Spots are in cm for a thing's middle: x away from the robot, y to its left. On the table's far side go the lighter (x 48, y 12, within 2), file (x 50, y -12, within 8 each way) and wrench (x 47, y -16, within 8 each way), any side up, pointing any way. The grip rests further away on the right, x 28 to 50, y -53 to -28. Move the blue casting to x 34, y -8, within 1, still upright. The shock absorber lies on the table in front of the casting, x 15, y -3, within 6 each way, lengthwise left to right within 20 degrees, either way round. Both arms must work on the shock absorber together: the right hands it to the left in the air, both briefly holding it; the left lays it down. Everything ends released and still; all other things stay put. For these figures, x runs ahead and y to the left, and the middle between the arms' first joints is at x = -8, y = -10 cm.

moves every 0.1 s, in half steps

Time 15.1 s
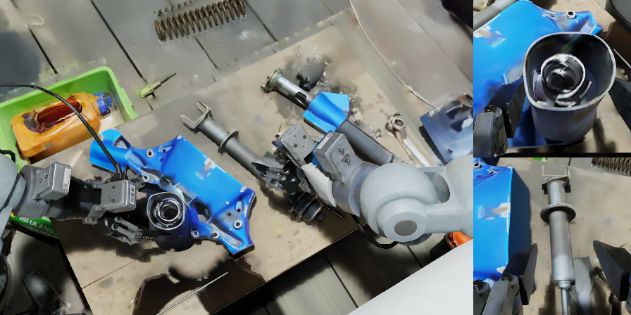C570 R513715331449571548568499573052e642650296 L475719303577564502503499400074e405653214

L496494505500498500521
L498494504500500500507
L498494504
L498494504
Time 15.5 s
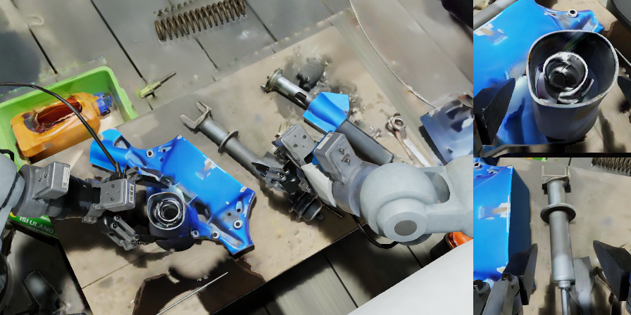C570 R513715331449571548568499573052e642650296 L474719304576564502503499400088e404653215

L500494503
L500494503
L500468503
L500444503
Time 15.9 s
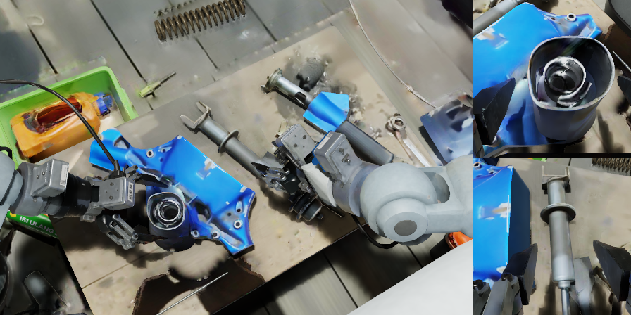C570 R513715331449571548568499573052e642650296 L474717304577564501503499400088e404652215

L504422485500488510500
L510414463495476521500e466432431
L523434432495470528460e469428409
L530462412494468533460
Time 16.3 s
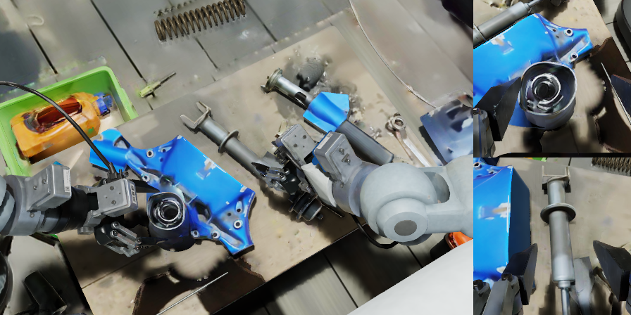C570 R513715331449571548568499573052e642650296 L474703297563576514525497403069e399640201

L539500389490468534460
L544522383490468531466
L538564399491476526478
L532598418492482520489
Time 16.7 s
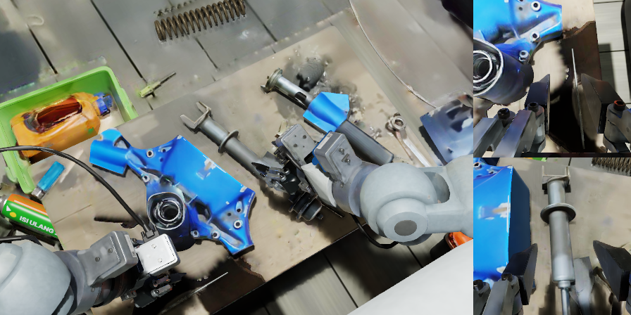C570 R513715331449571548568499573052e642650296 L481709280544587521545499411027e397630190

L509600444493484517500e482420550
L502592444492486516500e487446551
L499552461494494509500
L502514482
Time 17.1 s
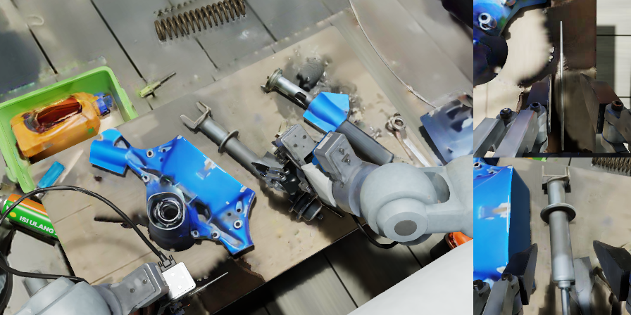C570 R513715331449571548568499573052e642650296 L482723272535591521552500414026e395620196

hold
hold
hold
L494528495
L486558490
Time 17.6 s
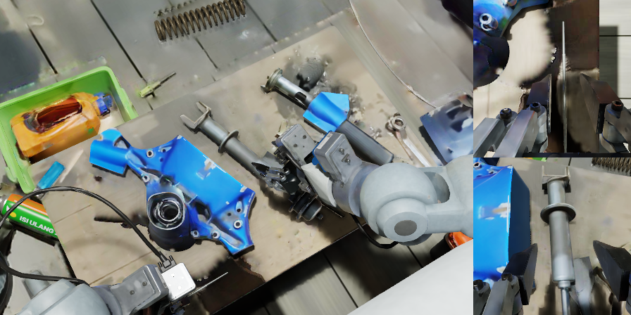C570 R513715331449571548568499573052e642650296 L481726272535591522551501414026e395621197

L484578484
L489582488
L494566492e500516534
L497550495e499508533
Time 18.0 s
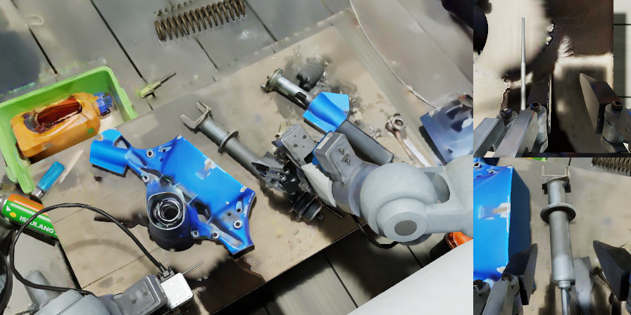C570 R513715331449571548568499573052e642650296 L480739271535591522552500414026e395624200

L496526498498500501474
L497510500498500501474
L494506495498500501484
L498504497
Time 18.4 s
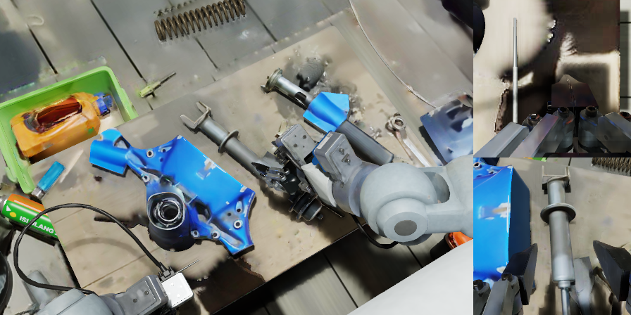C570 R513715331449571548568499573052e642650296 L480741271535591522552500414000e395624202

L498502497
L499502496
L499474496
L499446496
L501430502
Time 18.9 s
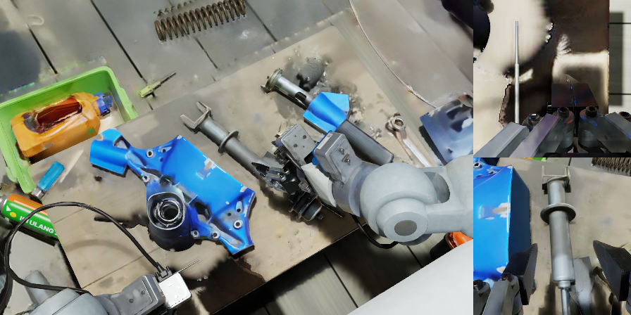C570 R513715331449571548568499573052e642650296 L479734270535591521552500414000e395622199

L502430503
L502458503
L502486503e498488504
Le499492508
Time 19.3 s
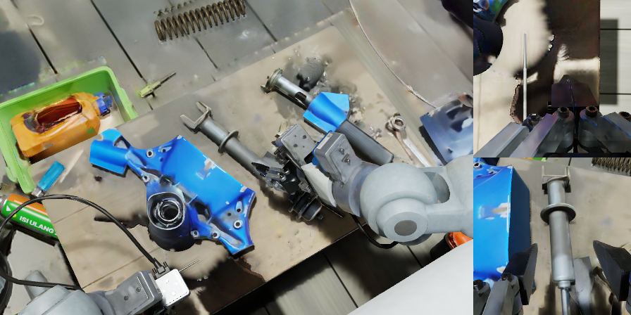C570 R513715331449571548568499573052e642650296 L479728270535591521552500414000e395618197

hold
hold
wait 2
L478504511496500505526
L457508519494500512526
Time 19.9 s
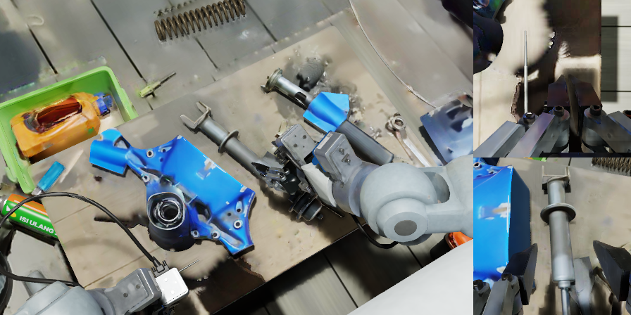C570 R513715331449571548568499573052e642650296 L477728271533592519551500414012e395617199

L433520530491502519520
L426530533490502520506e499476564
L447546526494500512500e500486559
L473558510496500505500
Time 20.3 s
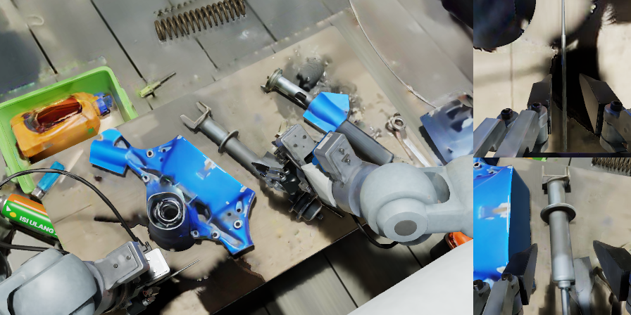C570 R513715331449571548568499573052e642650296 L467735277525596515550500413025e395615209

L492552496
L497538495
L499520498500500500474e501496519
L499508498500500500474e500490514
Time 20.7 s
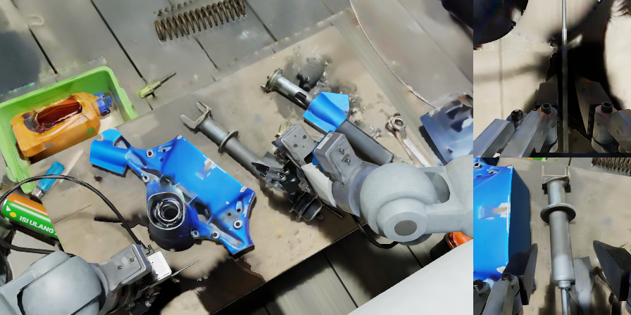C570 R513715331449571548568499573052e642650296 L467741276525596514550499413010e395616213

L493506497500500503484
L493504500
L494502499
L494502499
L494474499
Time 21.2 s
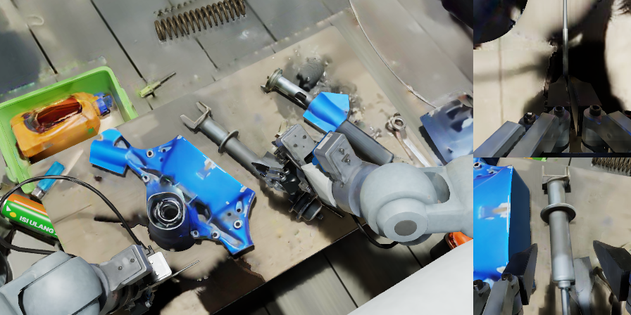C570 R513715331449571548568499573052e642650296 L466740276524596514550500413004e395615213

L496446498
L501430502
L501430502e501448484
L500458503e502462496
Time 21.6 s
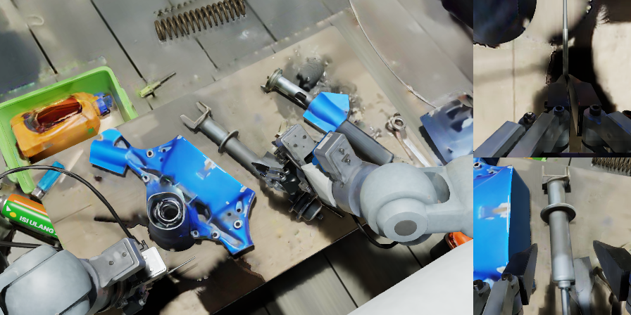C570 R513715331449571548568499573052e642650296 L466728276524596514551500414004e395609209

L498486501
hold
hold
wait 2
L502476499
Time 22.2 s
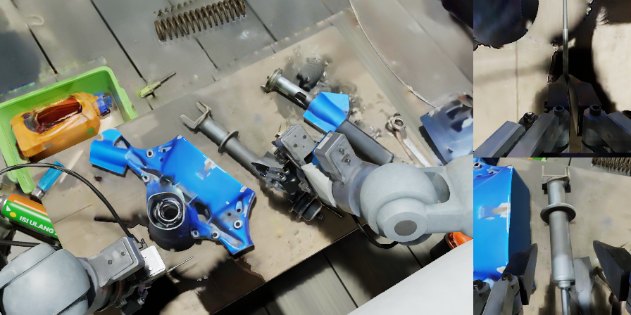C570 R513715331449571548568499573052e642650296 L466727276524596514550500414004e395606209

L500450500
L499410508
L500382514e514410478
L500398559e519408530
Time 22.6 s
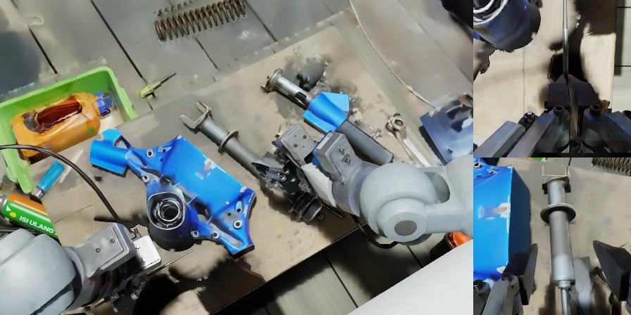C570 R513715331449571548568499573052e642650296 L467712276525596513551498414004e396597205

L495426597
L493464625
L496486638
L499500636e542472620
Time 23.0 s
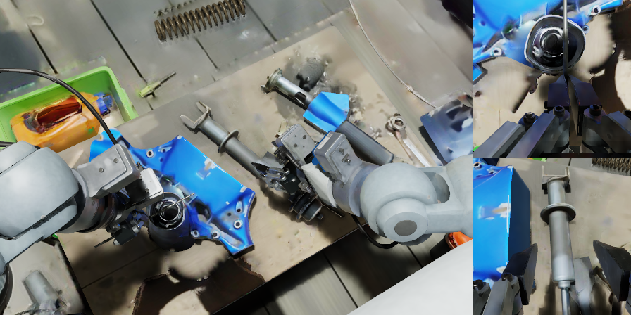C570 R513715331449571548568499573052e642650296 L467703298524596513549500413004e400588223

L497500637e551470616
L491498639
L491498639
L497498637
